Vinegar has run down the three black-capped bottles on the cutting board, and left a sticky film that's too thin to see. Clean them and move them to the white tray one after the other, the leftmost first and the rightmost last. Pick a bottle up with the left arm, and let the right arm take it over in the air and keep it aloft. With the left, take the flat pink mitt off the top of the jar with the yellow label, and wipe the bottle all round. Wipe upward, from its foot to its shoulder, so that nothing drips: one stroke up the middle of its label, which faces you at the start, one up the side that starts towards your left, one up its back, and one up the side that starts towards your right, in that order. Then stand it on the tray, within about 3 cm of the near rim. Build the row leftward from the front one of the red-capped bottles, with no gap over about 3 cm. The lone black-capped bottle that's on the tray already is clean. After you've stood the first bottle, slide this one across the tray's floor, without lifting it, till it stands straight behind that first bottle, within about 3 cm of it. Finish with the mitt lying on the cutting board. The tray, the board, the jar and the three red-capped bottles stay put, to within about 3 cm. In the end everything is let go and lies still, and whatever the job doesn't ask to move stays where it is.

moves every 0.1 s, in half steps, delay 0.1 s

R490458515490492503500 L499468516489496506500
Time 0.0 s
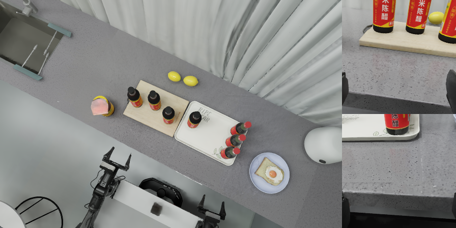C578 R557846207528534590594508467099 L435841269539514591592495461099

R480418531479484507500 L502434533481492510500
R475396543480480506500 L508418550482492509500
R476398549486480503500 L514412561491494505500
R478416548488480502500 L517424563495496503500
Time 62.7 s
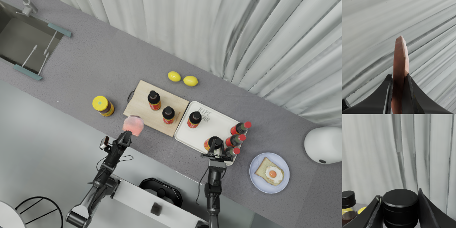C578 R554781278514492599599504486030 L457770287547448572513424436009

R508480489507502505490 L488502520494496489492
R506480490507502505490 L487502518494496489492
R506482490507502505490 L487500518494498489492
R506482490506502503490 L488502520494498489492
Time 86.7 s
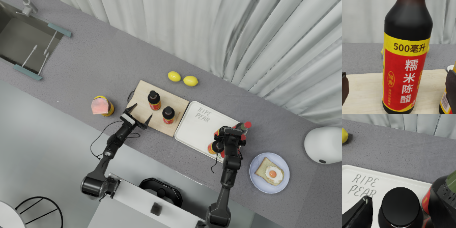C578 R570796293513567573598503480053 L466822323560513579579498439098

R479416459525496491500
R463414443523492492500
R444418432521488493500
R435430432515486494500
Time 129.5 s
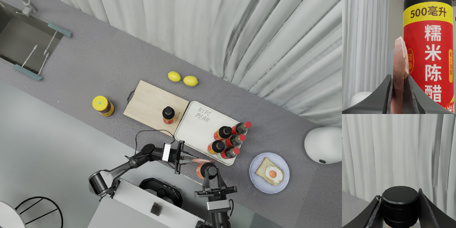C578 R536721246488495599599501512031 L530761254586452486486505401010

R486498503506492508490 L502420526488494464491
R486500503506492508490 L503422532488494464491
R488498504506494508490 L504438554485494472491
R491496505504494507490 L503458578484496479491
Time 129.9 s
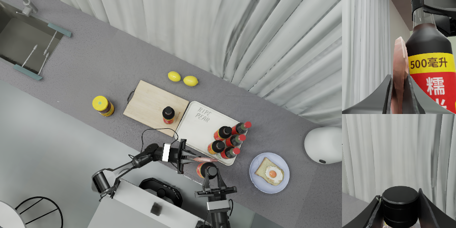C578 R536722246488494599599502512031 L531748255578439486491511401010

R505494506504504507490 L481498580481488490491
R520492508505514504490 L462534579479480500491
R531492511505522504490 L454558554478472505491
R536494513505526504490 L448558525480470504491
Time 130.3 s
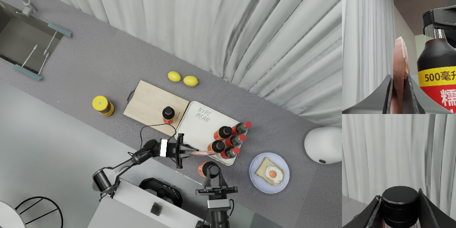C578 R540723247497495600600501503031 L526752262580440492499512401010

R532494513505522504490 L453546514480472501491
R528496515503520505490 L471544497480474501491
R524500516502518504490 L489548483480474504491
R519500515500516504490 L499546485480476504491
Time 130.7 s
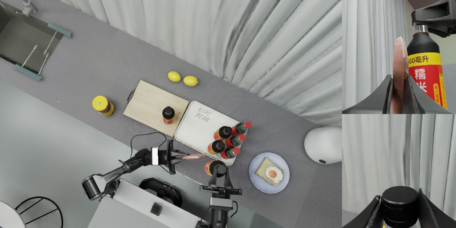C578 R546723249512494599599501488031 L519758254582443501510512401010

R522500511502516504490 L507548478480476506491
R523500510501518502490 L512550471483476507491
R520498508501514502490 L513542482485480506491
R521500509499516503490 L526544482486480507491
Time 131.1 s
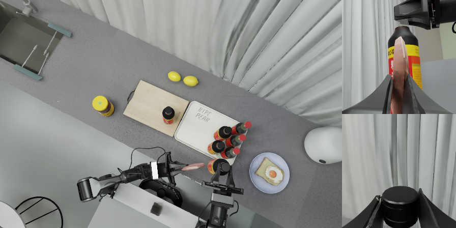C578 R550723250521494598598501479031 L519763245583446510519513403010

R523502510499516503490 L538546473486478507491
R520500508501514502490 L535544481488480507491
R522500507500516500490 L551552485487480509491
R523500506500518500490 L564556480487480509491
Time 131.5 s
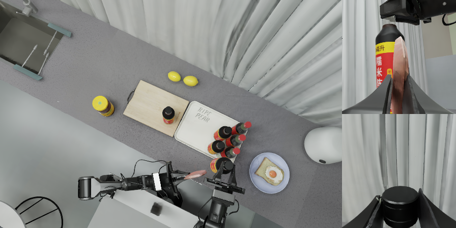C578 R552724252529495596596501471031 L522766237584448516526511404010

R528500506500518500490 L569554473490478507491
R522500504500514500490 L553542488491482505491
R519500501500512500490 L544538493493484504491
R519500501500512500490 L542534494493486504491
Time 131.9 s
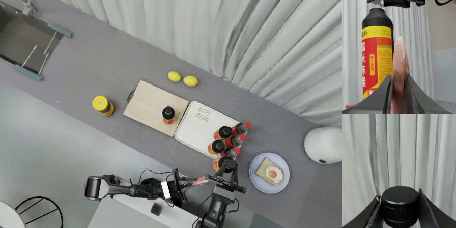C578 R555724253535495594594501465031 L530771232584451523532510406010

R521498500500512500490 L543534491493486504491
R518498500500512500490 L539534493494486505491
R515498499500512500490 L534532496496488505491
R515500499498510501490 L528530497496490505491
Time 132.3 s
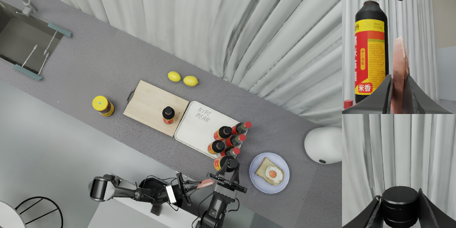C578 R557724253539495592592501461031 L535773228583452528536509407010

R515500499500510500490 L526528498495492503491
R514500497500508500490 L526528498495492503491
R515500499500508500490 L526526498496492502491
R513500500497510499490 L524528499497492504491
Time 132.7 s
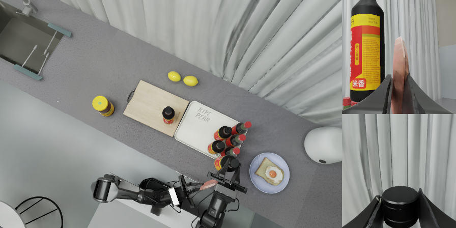C578 R557724253540495591592502460030 L537774227583453530538509408010

R512502501497508499490 L519524501497492504491
R512502498499508498490 L515522503497494504491
R510500497499506498490 L512520505
R510500497499506498490 L512520505
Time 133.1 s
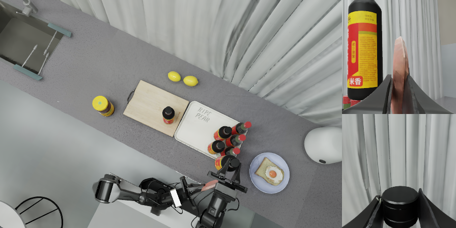C578 R558724254542496591591502458030 L538775226583454531539509409010

R509500495499506498490 L512520505
R510500497 L511520503
R510500497 L512520505
R510500497 L512520505
R510500497 L512520505
R510500497 L512520505
R510500497 L512522505
R507500496 L509518504
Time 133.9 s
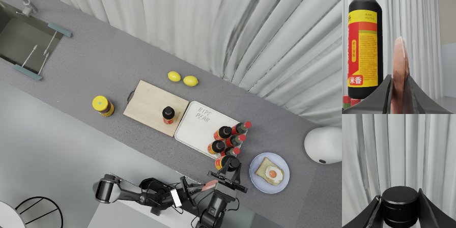C578 R558724254542496591591502458030 L539776226583454532540509409010

R505500497 L504510503
R504500498 L502504504
L501504502
L501504502
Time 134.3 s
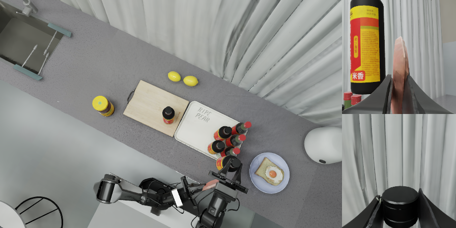C578 R559724253544496590590501456030 L539777227583455533541509409010

L501504502
L501504502
L503504501
L503504501
L503504501
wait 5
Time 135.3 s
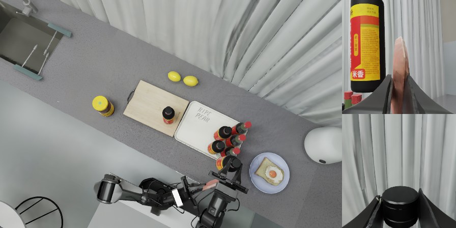C578 R559724253544496590590501456030 L540777227583455533541509409010

hold
R508502503498506501490 L529504507499494498491
R514504506498512501490 L558508515497488499491
R514504506498510501490 L553510515498488501491
R518502504500514500490 L558516519497486504491
R522500502500516500490 L564514523497484504491
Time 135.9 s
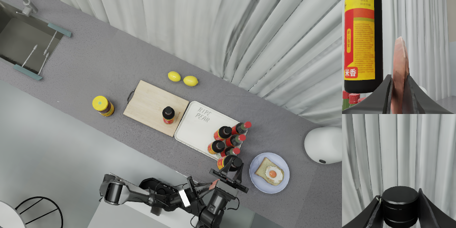C578 R561725255549497587587501451030 L549780228581455539546507412010

R527498499501518502490 L569512524497484504491
R529498499500520500490 L567516533497484504491
R529498499502520499490 L563516539496486505491
R521498498502516499490 L529506550497490504491
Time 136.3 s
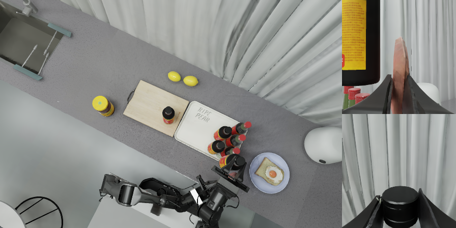C578 R565726255557497582582501443030 L561784233577457548555506417010

R516498496500510500490 L497494558
R511500494 L477470555501500497491
R508502494 L469452548500504491491
R508508494 L472416528500508479491
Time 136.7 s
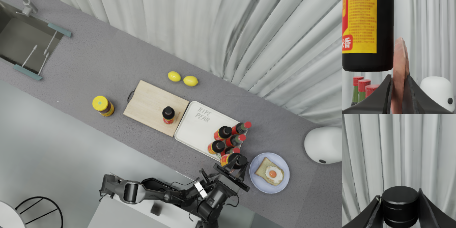C578 R565725256559497581581504441030 L562787241577460550557506418010

R510512493498506496490 L475390518501510472491
R511512490497506495490 L476388515501508472491
R512508485497506495490 L476380510500508470491
R514504479500506496490 L478376509499508469491
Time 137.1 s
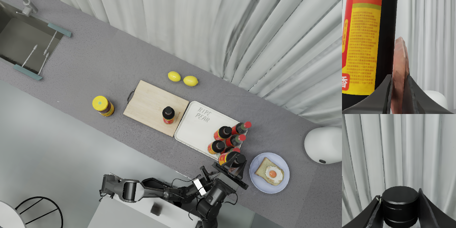C578 R565729258558498581581503442030 L562776242574452547553499415010

R516502478500508496490 L478384509500508470491
R516502478500508496490 L484394504501508472491
R517504477500508496490 L491402500500508475491
R516500476500508496490 L503424480500508482491
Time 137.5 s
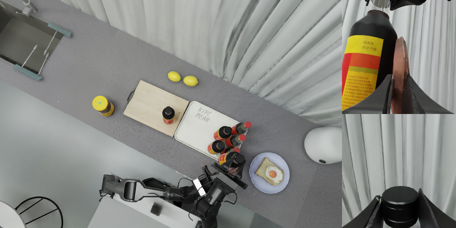C578 R565731258559498581581501442030 L562760241567441545549491413010

R516496476500506496490 L512446462502508490491
R502488478501498497490 L501476459502512499491
R488486481502490499490 L490500455502518508491
R471482484502480499490 L468518460502526512491
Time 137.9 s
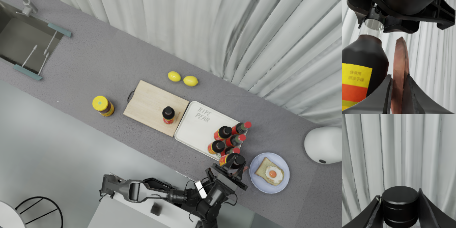C578 R565731256557497582582501443030 L564757237567439543546489412010

R459482486502472499490 L443518469502532512491
R446480488502466499490 L422514476503536510491
R442478488502462499490 L412514483503536510491
R454482490502470499490 L430506492502528508491
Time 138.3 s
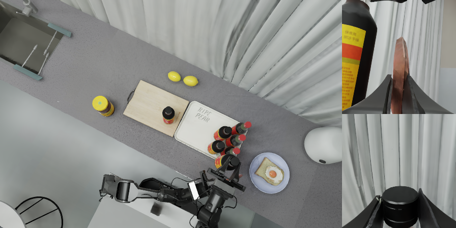C578 R557729255542497590591502458030 L555765232578445530531493405010

R451480489503470501490 L430512496502528508491
R447474485504466500490 L428522500501532511491
R450470483505468502490 L436522502501528511491
R444466480508464503490 L433526506501530511491
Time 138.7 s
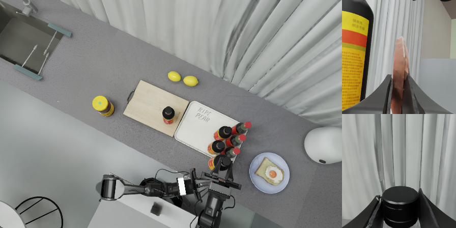C578 R549728255528499596596501472030 L544769231585450515516497401010

R440462477510462502490 L429530510501532511491
R452466482510470502490 L445524511499524507491
R451464480511470503490 L447524515499524507491
R449462480512466505490 L443526521498526510491
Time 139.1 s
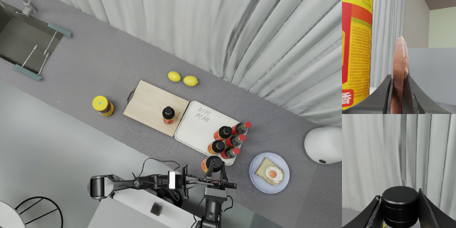C578 R541726253513499599599502487030 L535774231590456500501501400010

R440458477512462505490 L437530531498528510491
R436456477512460505490 L437530535498530510491
R443460478512464505490 L452520546497524506491
R453468484510470506490 L466512556493518504491
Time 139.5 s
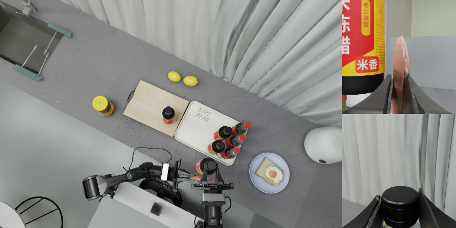C578 R535722251498497600600502502030 L526779236592462486487505401010

R465480494507478505490 L485492567488510499491
R476484497505486506490 L499476575485504497491
R481492499505488506490 L507448569476500492491
R482496496506490508490 L506426563467496488491
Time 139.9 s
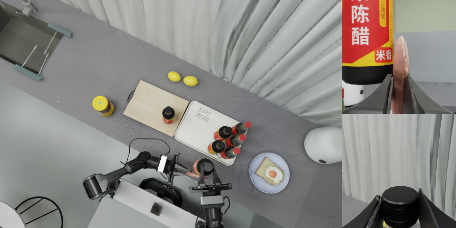C578 R532720250492496600600500508030 L523778241589464473474507404010

R484504495505490509490 L504406554460496485491
R482506491504488512490 L504400550459496486491
R485500488507490512490 L505410549459494487491
R484494483507490514490 L505414545458496488491
